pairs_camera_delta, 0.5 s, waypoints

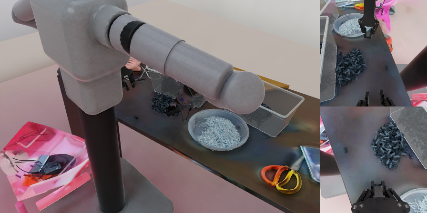R 49 28 1127, -25 43 87, 88 -27 39, 17. L -134 -89 1242, 46 88 7, -72 42 -55, 27. Camera 767, 0 -80 -61

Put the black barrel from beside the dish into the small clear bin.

R: position x=+173 y=-72 z=-36 rotation rx=-0.3 ry=+26.0 rz=+18.5 grip=-7 | L: position x=+0 y=+0 z=+0 grip=+1
